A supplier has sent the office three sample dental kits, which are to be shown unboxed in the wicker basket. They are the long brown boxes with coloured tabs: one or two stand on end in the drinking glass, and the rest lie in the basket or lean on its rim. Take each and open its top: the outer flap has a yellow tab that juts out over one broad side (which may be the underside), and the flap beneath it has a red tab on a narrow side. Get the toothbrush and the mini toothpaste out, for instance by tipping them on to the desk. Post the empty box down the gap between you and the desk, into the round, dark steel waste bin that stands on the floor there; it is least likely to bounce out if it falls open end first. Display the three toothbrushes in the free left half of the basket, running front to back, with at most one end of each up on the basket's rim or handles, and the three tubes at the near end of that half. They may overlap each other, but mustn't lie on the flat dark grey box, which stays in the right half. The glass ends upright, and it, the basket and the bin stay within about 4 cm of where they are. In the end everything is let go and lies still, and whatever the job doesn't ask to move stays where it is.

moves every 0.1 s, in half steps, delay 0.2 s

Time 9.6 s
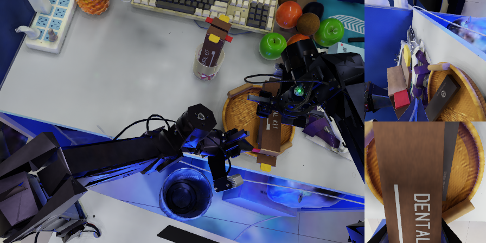C572 R566661306495600506597506479044 L553658284594535497465593492000

L499470479
L502464487
L503456497
L495470504
L487486505
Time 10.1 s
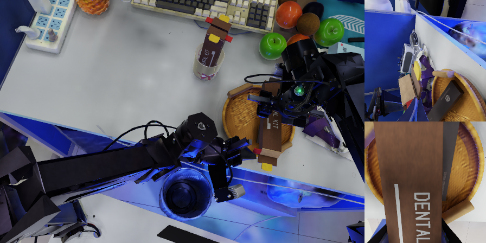C572 R566661306495600506598506479044 L553652280594534497466594493000

L459494516
L433494527
L453496516
L483498500
L498502494
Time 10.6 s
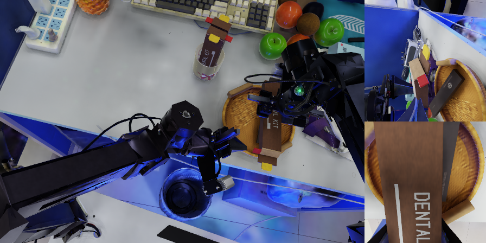C572 R566661306495600507598506479044 L545649284594533499467594492000

hold
hold
hold
L508514504497500499500
L518528511
L527532518
